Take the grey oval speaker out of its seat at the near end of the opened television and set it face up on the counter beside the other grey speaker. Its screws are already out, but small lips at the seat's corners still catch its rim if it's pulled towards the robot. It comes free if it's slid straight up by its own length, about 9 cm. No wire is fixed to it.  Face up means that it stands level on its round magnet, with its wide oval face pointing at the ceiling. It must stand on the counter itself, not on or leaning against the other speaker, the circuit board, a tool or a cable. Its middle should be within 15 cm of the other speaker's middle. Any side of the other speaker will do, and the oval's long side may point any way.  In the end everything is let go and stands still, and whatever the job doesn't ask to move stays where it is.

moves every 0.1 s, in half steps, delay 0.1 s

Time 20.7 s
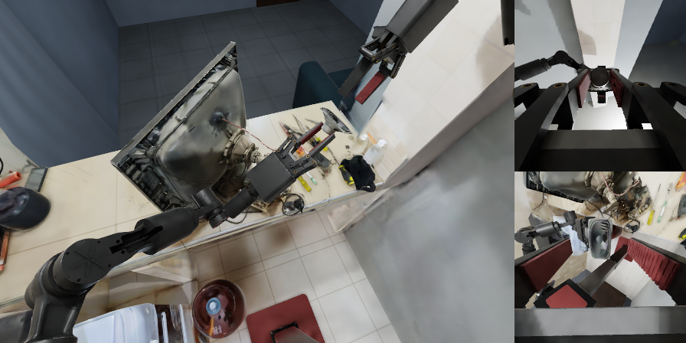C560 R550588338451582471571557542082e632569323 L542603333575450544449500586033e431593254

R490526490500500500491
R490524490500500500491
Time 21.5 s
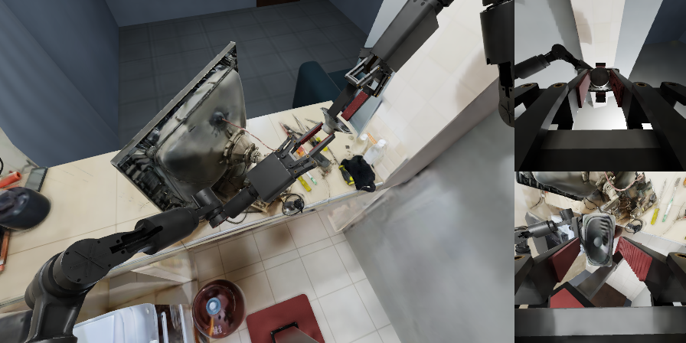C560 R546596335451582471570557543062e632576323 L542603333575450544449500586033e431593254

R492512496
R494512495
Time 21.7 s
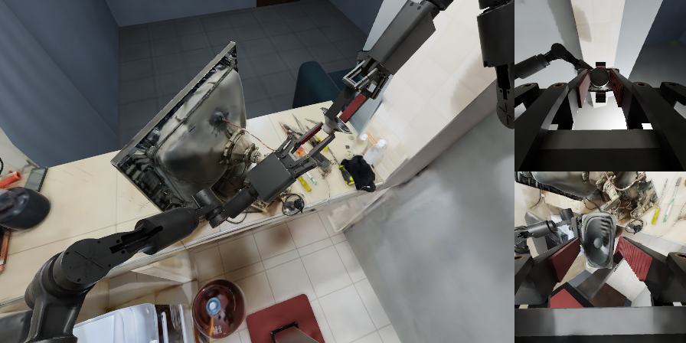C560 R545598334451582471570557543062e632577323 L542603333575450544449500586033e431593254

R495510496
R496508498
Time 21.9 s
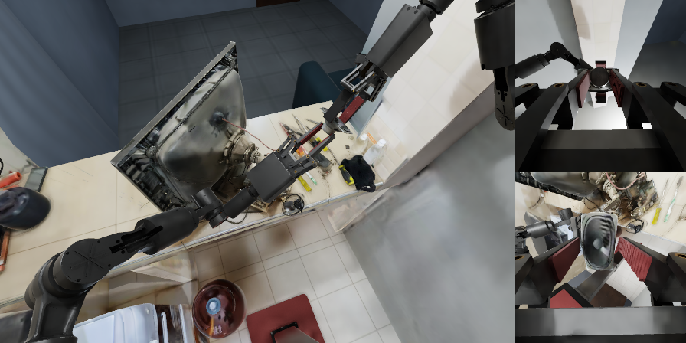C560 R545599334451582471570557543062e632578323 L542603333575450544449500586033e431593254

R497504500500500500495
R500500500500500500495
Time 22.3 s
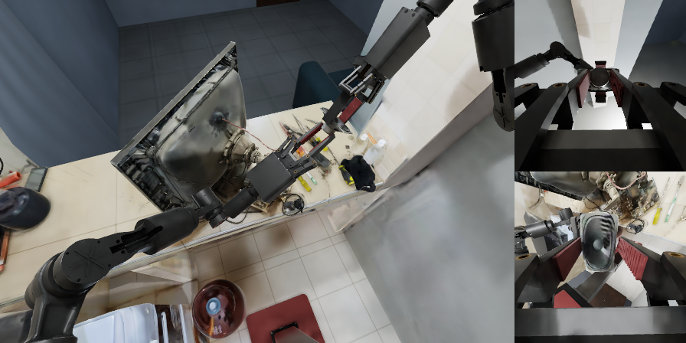C560 R544600334451582471570557543057e632579323 L542603333575451544449500586033e431593254

R500500500500500500491
R500500500500500500491
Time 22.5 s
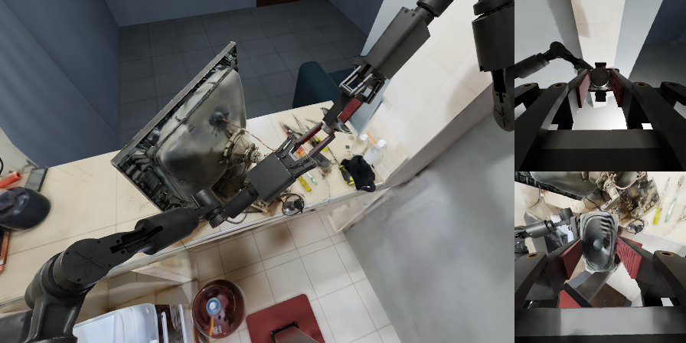C560 R544600334451582471570557543050e632579323 L542603333575450544449500586033e431593254

R500500500500500500491
R500500500500500500495
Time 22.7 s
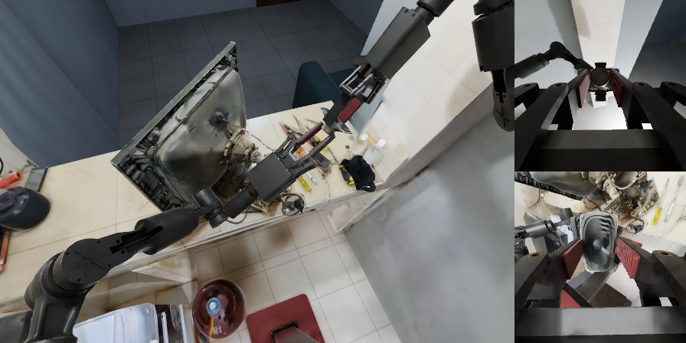C560 R545600334451582471570557543049e632579323 L542603333575450544449500586033e431593254

R500500500500500500495
R500500500500500500495 L500500500500500500528
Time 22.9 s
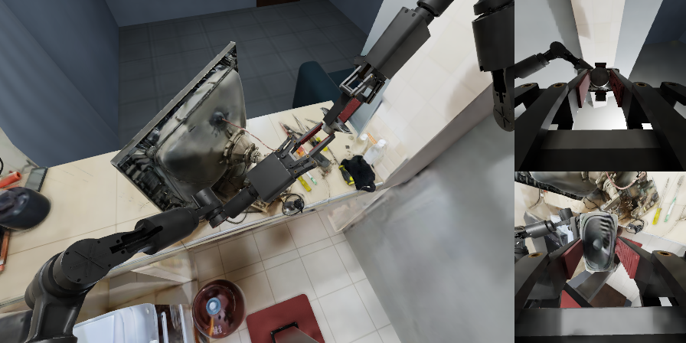C560 R545600334451582471570557543049e632579323 L542603333575450544449500586033e431593254

R500500500500500500506 L500500500500500500528
L499500498500500500521
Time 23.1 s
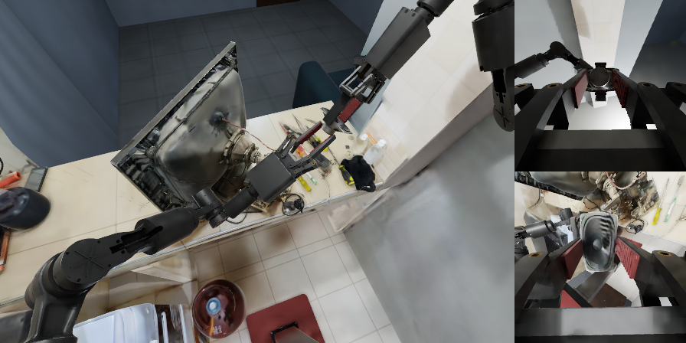C560 R545600334451582471570557543049e632579323 L542603333575450544449500586039e431593254

hold
hold
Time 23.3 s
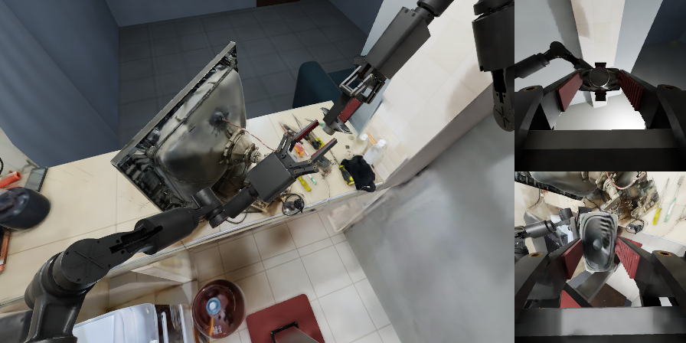C560 R545600334451582471570557543049e632579323 L542603333575450544449500586060e431593254

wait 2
R500498500
R504494502
R504492502
R504494502
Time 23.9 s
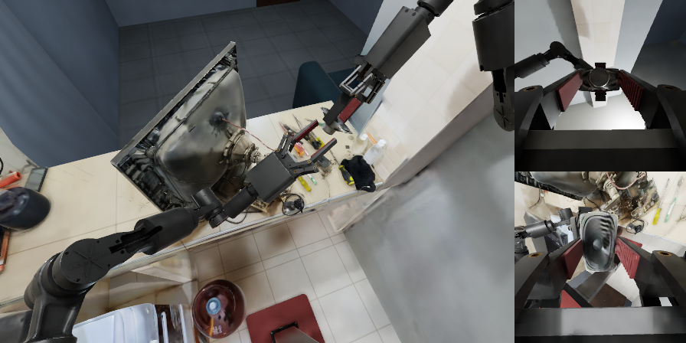C560 R545599334451582471570557543049e632579323 L542603333575450544449500586060e431593254

R504494502
R504494502
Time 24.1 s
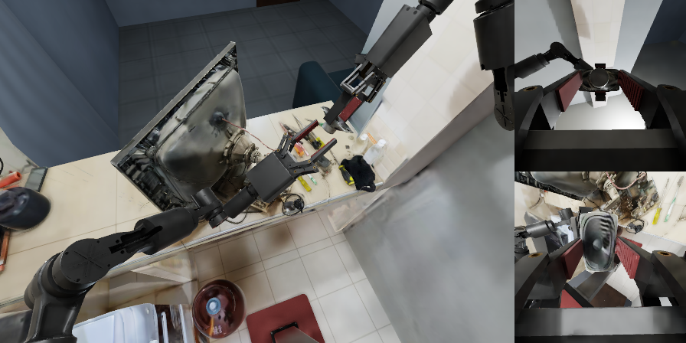C560 R545599334451582471570557543049e632578323 L542603333575450544449500586060e431593254

R504494502
R501496502
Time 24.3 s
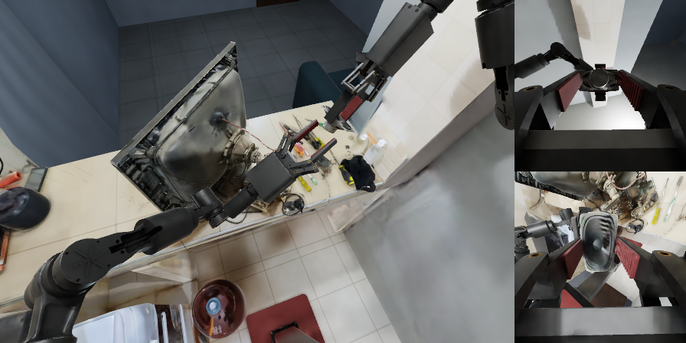C560 R545598334451582471570557543049e632578323 L542603333575450544449500586060e431593254

R501496502
R504496502
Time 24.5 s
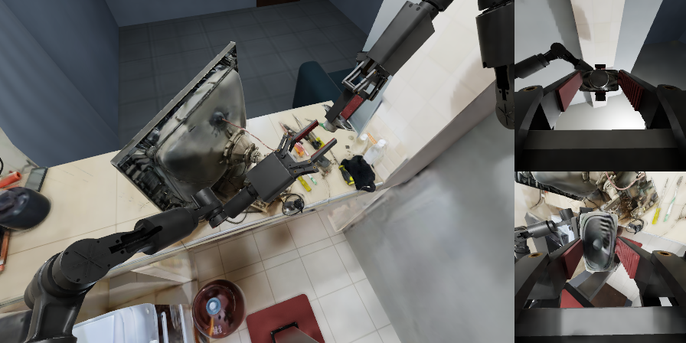C560 R545597334451582471570557542049e632577323 L542603333575450544449500586060e431593254

R503496500
R503496500
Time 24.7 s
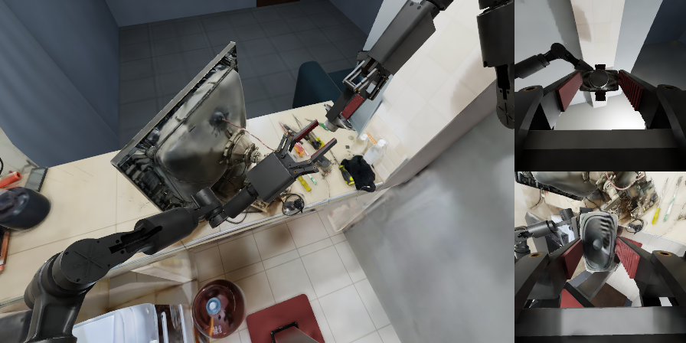C560 R546597334451582471570557542049e632577323 L542603333575450544449500586060e431593254

R502496503
R502496503
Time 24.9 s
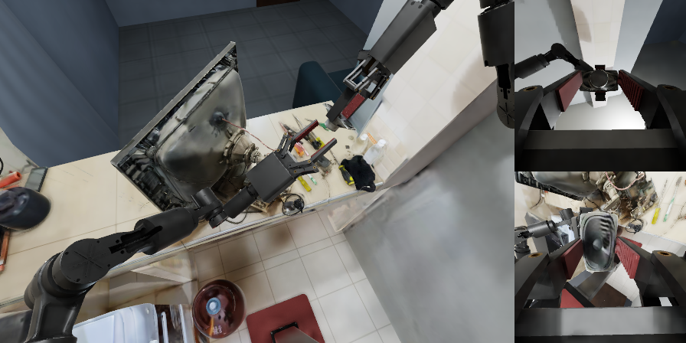C560 R546597334451582471570557542049e632577323 L542603333575450544449500586060e431593254

R503496500
R503496500
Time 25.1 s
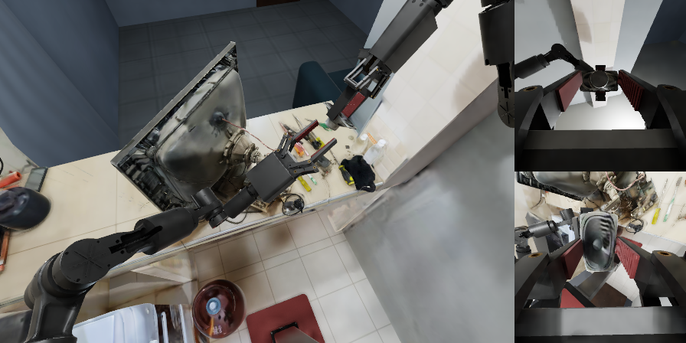C560 R546596335451582471570557542049e632576323 L542603333575450544449500586060e431593254

R504496502
hold
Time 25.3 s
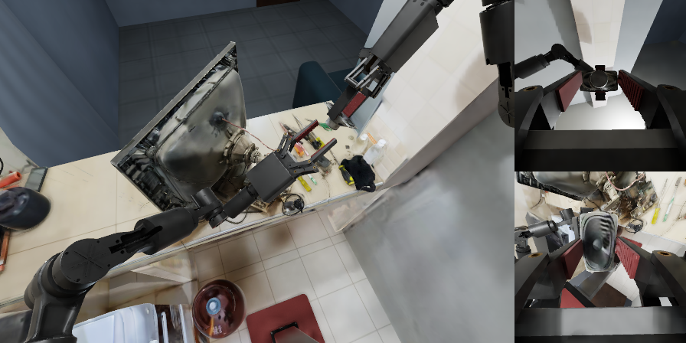C560 R546596335451582471570557542049e632576323 L542603333575450544449500586060e431593254

hold
hold
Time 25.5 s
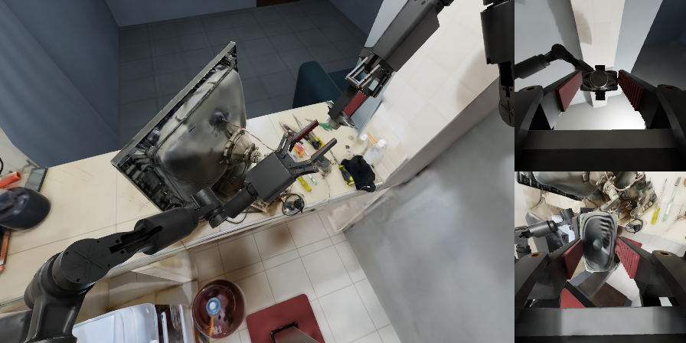C560 R547596335451582471570557542049e632576323 L542603333575450544449500586060e431593254

hold
L479512490e485504496
L424534461e441504485
L365552426500500503500e395500471
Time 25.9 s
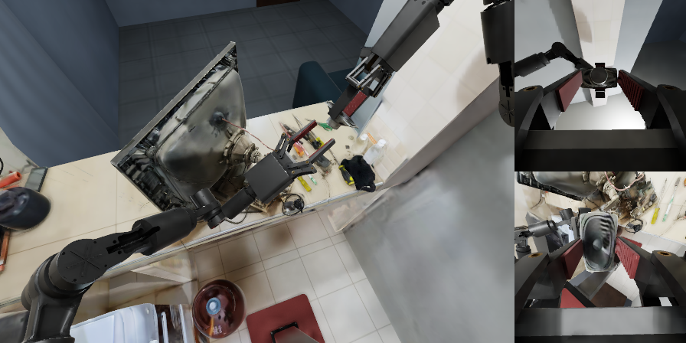C560 R547596335451582471570557542049e632576323 L538603330574449544449500586060e427593254

L337552402e371494455
L345532403499498498500e382492450
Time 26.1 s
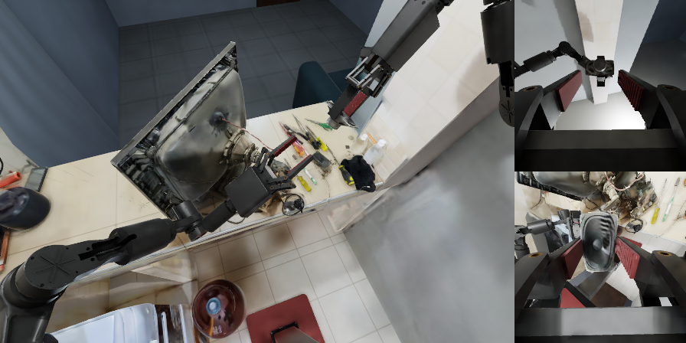C560 R547596335451582471570557542049e632576323 L523609321575450543450499586060e416592250

L394514432e422494462
L455506473e467498481
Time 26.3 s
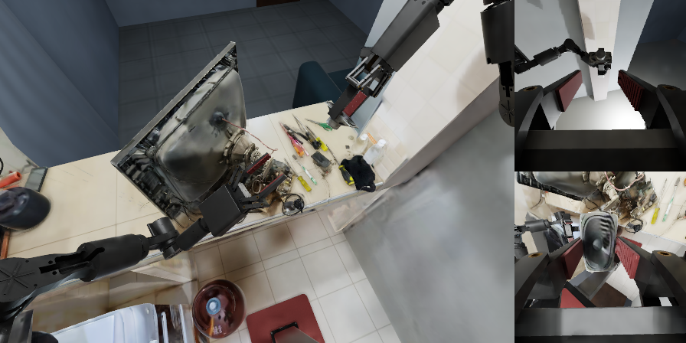C560 R547596335451582471570557542049e632576323 L509612312575450544449499586060e406592246

L489500495
hold
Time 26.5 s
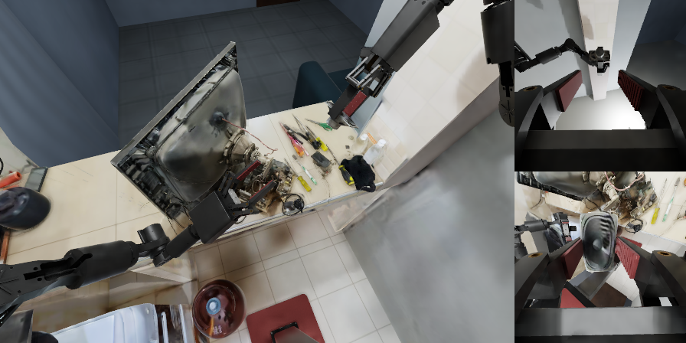C560 R547596335451582471570557542049e632576323 L505613310575450545449500586060e402591244

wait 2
R498530514500504497500e504512499
R500616546504514485500e515540497
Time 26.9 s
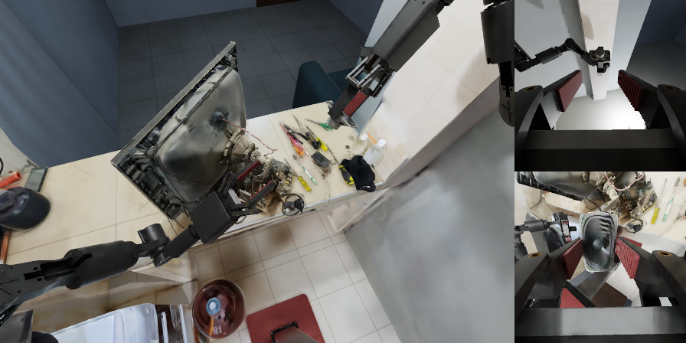C560 R546596335451582471571557542049e633577323 L505613310575450544449500586060e402591244

R520724578510522469500e530574494
R557810589515524455500e544598486
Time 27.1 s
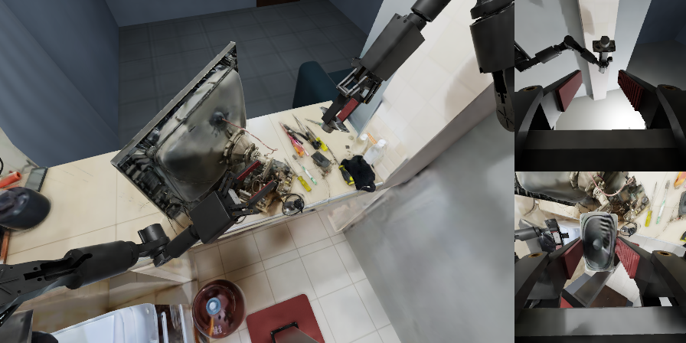C560 R547611342455586477577551539049e635582323 L505613310575450544449500586060e402591244

R547702550508514470500e529564489
R575712538513508469500e537566484
